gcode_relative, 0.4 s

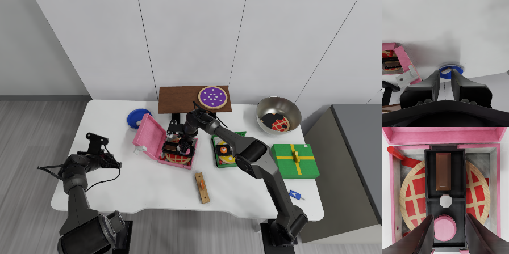R 362 67 90, 8 30 -95, 97 -24 0, 30. L 251 350 187, 56 -10 -82, 28 96 7, 15. Camera -131 37 982, 54 -1 -84, -1 -100 0

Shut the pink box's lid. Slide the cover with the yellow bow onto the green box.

T1 G91 G1 X-6.0 Y-50.5 Z12.1 A-2.3 B4.2 C-5.1 S30.3
T2 G91 G1 X10.9 Y-10.6 Z-10.5 A-0.4 B1.2 C-8.9 S10.2
